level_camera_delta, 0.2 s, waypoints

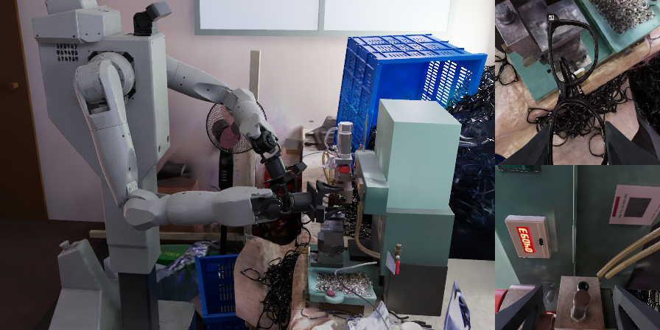R 269 618 1401, 98 0 20, 0 100 0, 59. L 139 689 1550, 41 86 -31, -60 0 -80, 46. Camera 927, 0 34 94, 100 0 0

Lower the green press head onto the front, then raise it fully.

R500500500500500500501 L500500500500500500484
